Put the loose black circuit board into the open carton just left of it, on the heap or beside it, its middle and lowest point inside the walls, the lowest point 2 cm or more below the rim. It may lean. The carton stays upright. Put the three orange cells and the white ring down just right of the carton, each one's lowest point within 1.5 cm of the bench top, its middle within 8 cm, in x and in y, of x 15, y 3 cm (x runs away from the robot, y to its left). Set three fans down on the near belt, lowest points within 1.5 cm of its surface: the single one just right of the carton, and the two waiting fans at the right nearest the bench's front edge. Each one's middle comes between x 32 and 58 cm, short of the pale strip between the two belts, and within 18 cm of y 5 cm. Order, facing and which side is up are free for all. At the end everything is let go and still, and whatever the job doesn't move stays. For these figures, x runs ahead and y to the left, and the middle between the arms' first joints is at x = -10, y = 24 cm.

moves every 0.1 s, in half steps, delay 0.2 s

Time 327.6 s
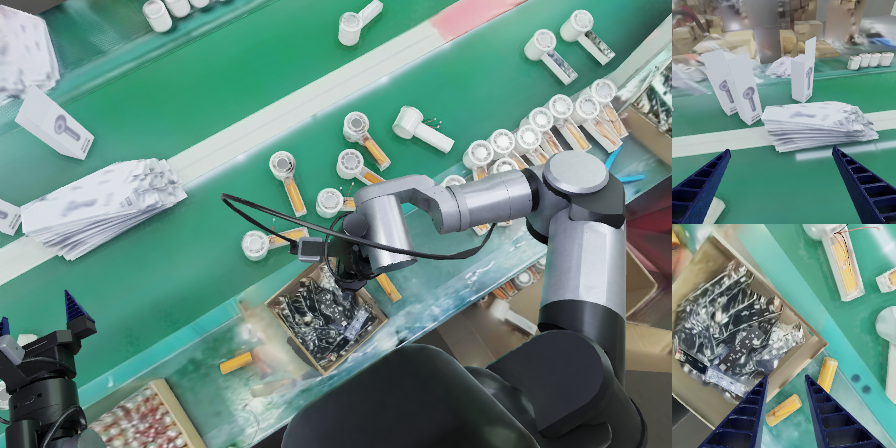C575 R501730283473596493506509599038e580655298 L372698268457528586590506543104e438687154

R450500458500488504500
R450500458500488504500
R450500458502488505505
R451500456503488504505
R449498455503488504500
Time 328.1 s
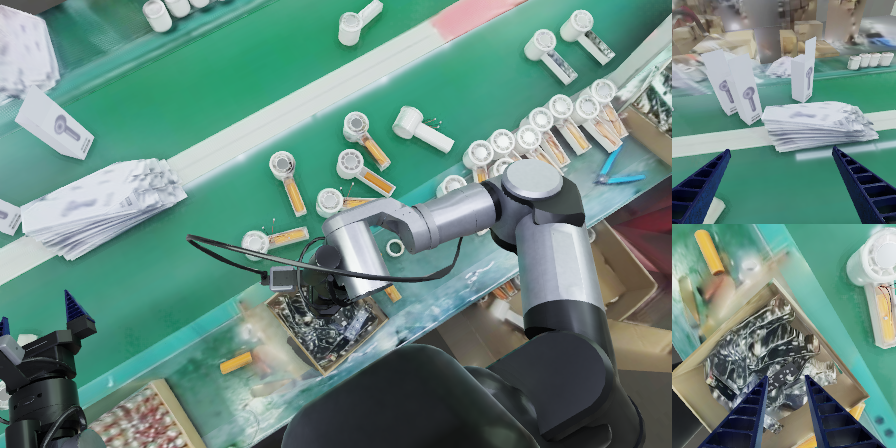C575 R487730272468594490495509599040e568661297 L372698268457528586590506543104e438687154

R448498457502488505500
R450500458502486505500
R449502460502486505500
R447502459502486505500e453520478
R450504458502488505500e454522476
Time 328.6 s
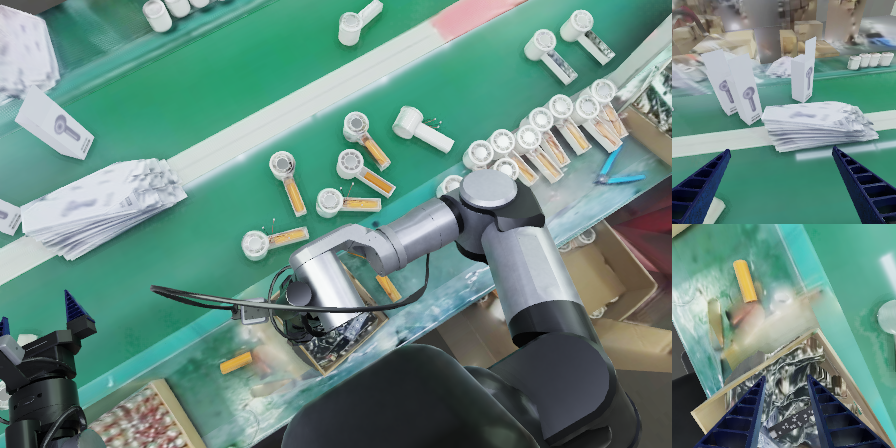C575 R474730261465593487483507598043e554665294 L372698268457528586590506543104e438687154

R451506456501488507500
R452508459503484508500
R470506475502490505500
R476508481501492503500
R471510478503490504500
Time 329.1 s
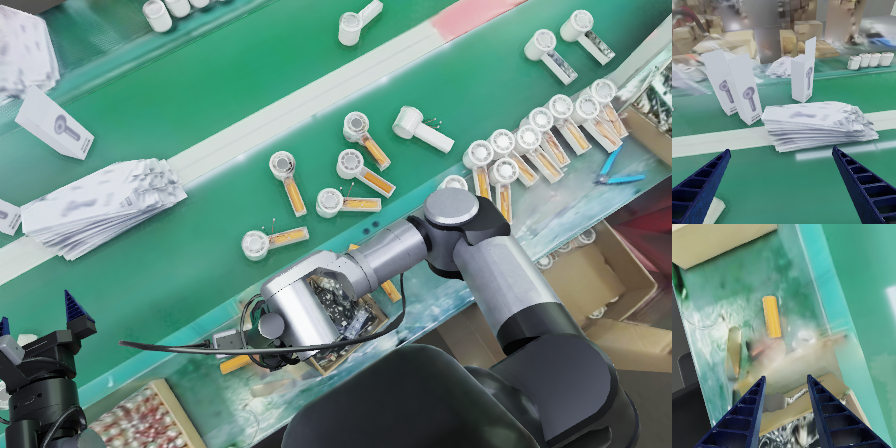C575 R463732250461591484471504596043e544668289 L372698268457528586590506543104e438687154

R470508475502490505500
R481506485501494503500
R485506490501494503500
R485506490503494504500
R487506491501496503500
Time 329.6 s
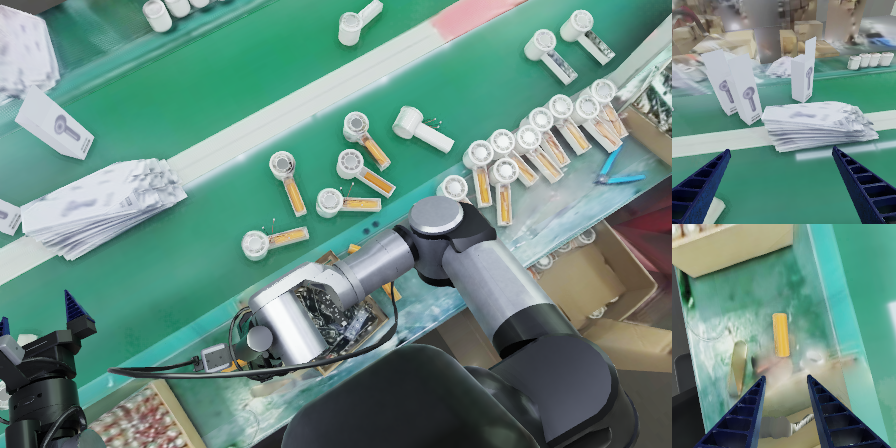C575 R457734246459590482465503593043e540669287 L372698268457528586590506543104e438687154

R488504489501496503500
R489504492501496503500
R489504490501494503500
R490506493
R492504494
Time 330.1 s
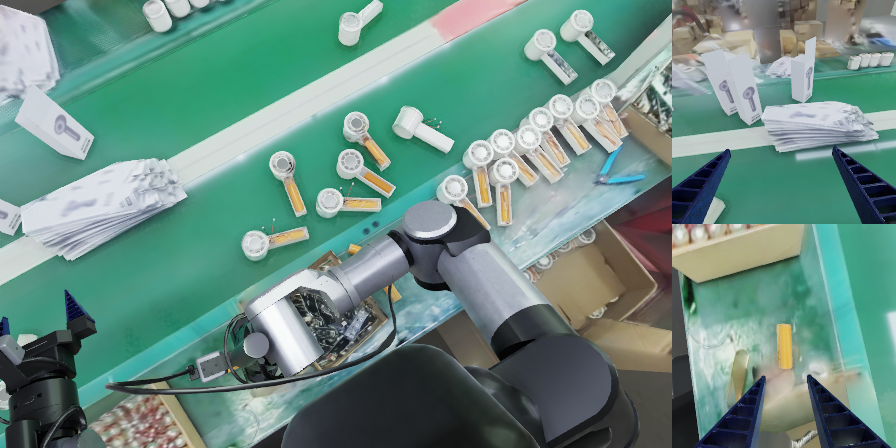C575 R454735243458589481461501592043e538670285 L372698268457528586590506543104e438687154

R496500498
Re496490507
Re496490507
hold
hold
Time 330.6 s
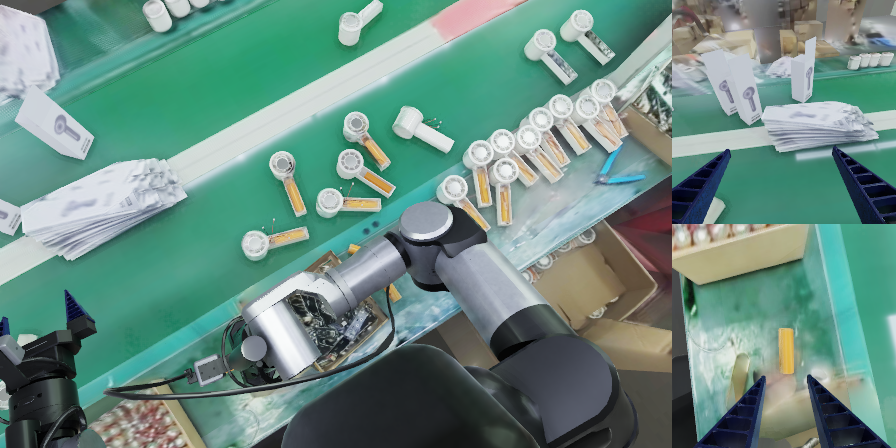C575 R453736243458589481460500592043e537670285 L372698268457528586590506543104e438687154

hold
R490522497502498501500
R483544493
R483558489
R484562492500500500500
R486560493
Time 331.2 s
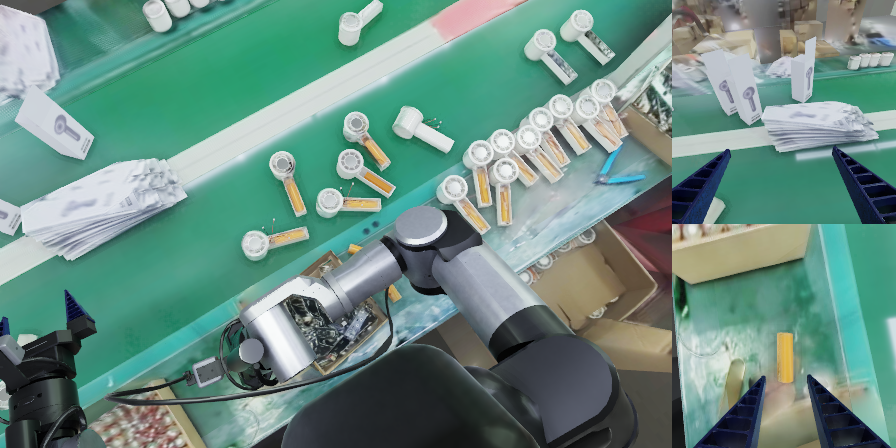C575 R450743241457588482459499591043e535671282 L372698268457528586590506543104e438687154

R489558494
R493544496
R496532498
R498514499500500500460
R500504500500500500460e496494503
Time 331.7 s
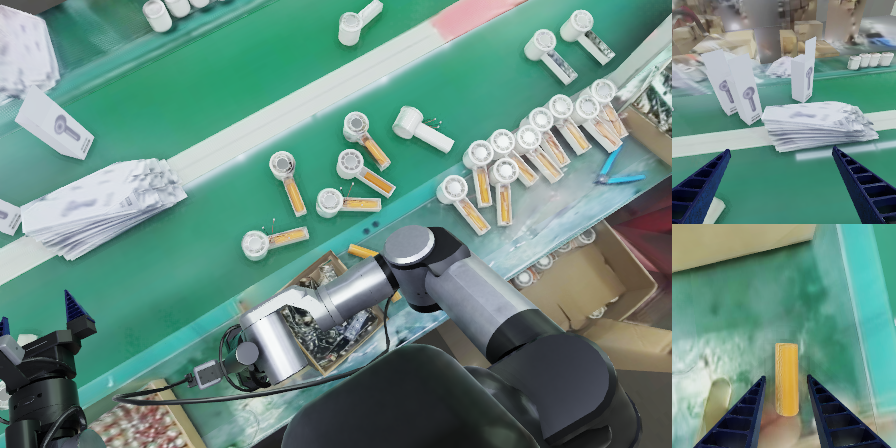C575 R447755240457588482460499591043e533675277 L372698268457528586590506543104e438687154

R500502500500500500471e497492505
R500502500500498500478
R500500500500500500478
R500500500500500500478
R502478501
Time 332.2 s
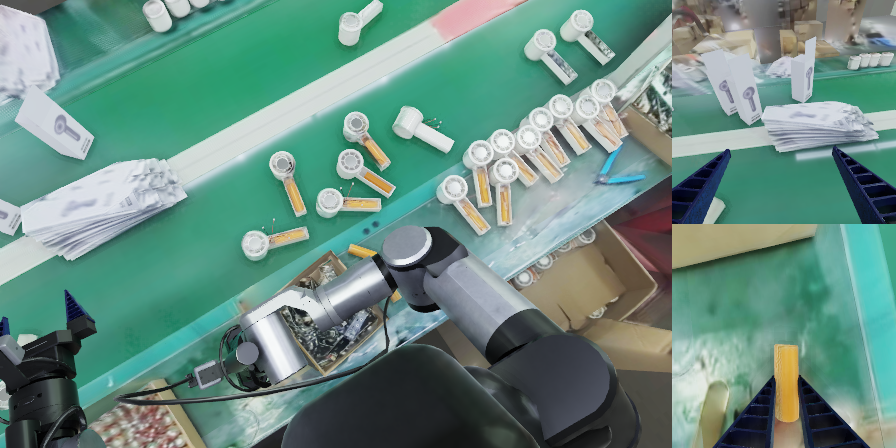C575 R447755240457588481460500591023e533674278 L372698268457528586590506543104e438687154

R505454503500502500490
R512434511500508500490
R526428516500510500490
R534428520500514500490
R539432520500516500490
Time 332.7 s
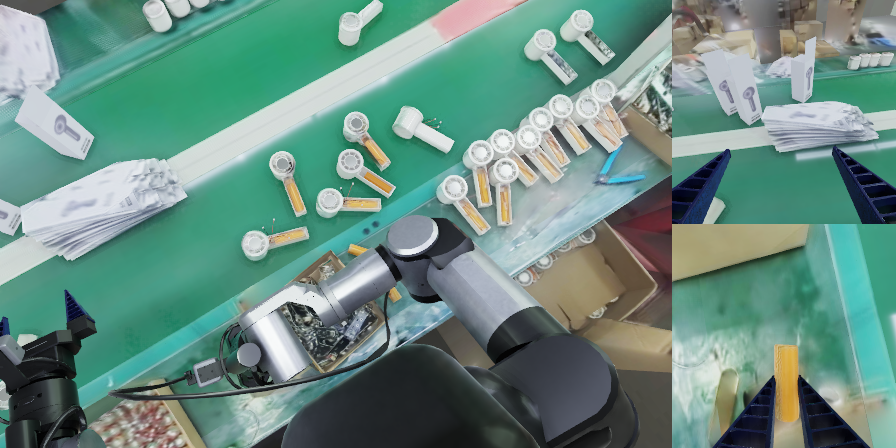C575 R451744242457589483464500593023e535672282 L372698268457528586590506543104e438687154

R539434520502516501490
R538436522502516501490
R519462510501508503490
R504486502
hold
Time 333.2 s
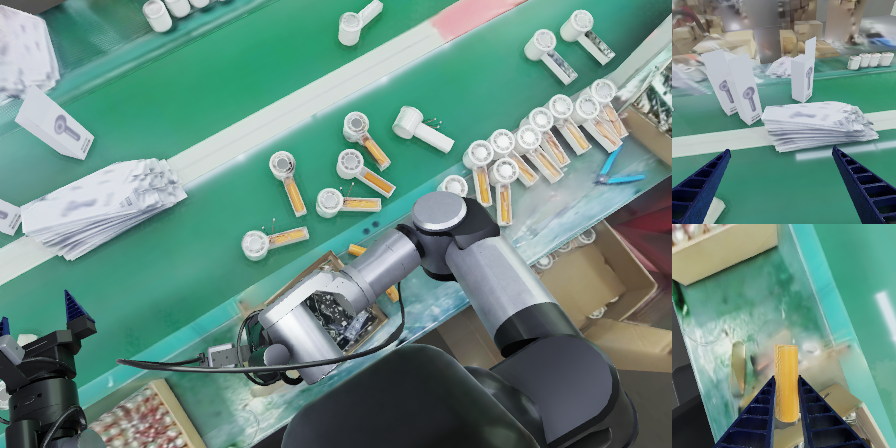C575 R461730247456589490477500597023e542668289 L372698268457528586590506543104e438687154

hold
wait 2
R522500514
R547500527500504500490
R558500531500508500490
R559498529500506500490
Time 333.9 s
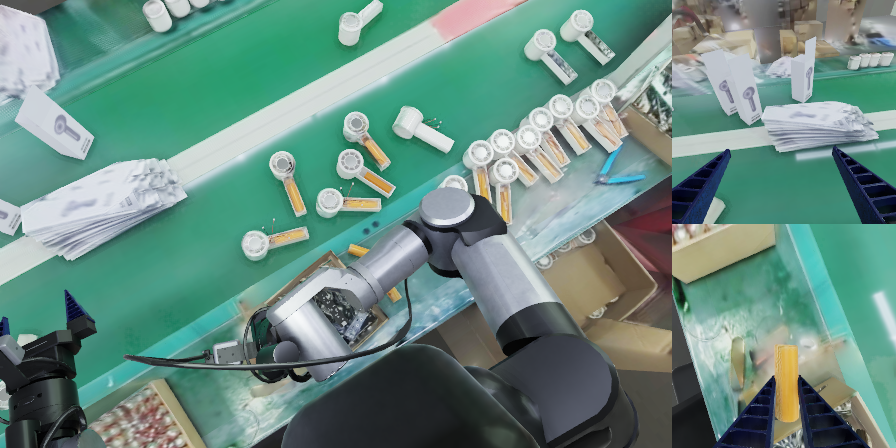C575 R467730251455589491480500598023e549667291 L372698268457528586590506543104e438687154

R563500531500506500490
R563498531500506500490
R561498530498506499490
R558498531499506502490
R561500530500506500490e581492497
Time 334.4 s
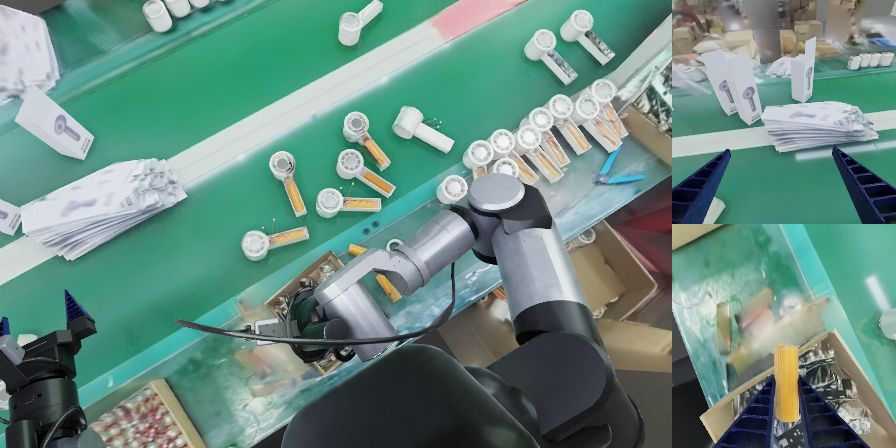C575 R482730259455589493485500599023e566665295 L372698268457528586590506543104e438687154

R562500528500506500490e580488494
R561498530500506500490
R562498532500506500490
R560500532499506502490
R563500531500506500490
